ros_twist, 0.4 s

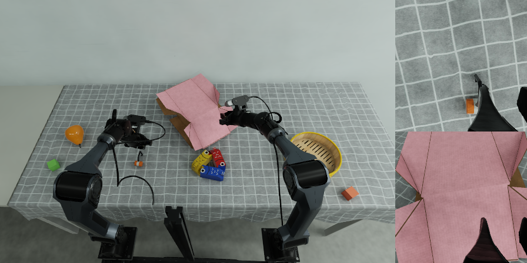R 468 -106 163, 65 50 -57, 48 -85 -20, 31. L 350 257 100, 22 -5 -97, -18 -98 1, 31. Camera -154 -21 939, 57 3 -82, 2 -100 -2

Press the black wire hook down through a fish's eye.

right_twist: {linear: {x: 0.120, y: 0.013, z: -0.010}, angular: {x: 0.16, y: -0.04, z: -0.36}}
right_gripper: {position: 0.031}
left_twist: {linear: {x: 0.000, y: -0.001, z: 0.000}, angular: {x: 0.02, y: 0.00, z: -0.01}}
left_gripper: {position: 0.032}
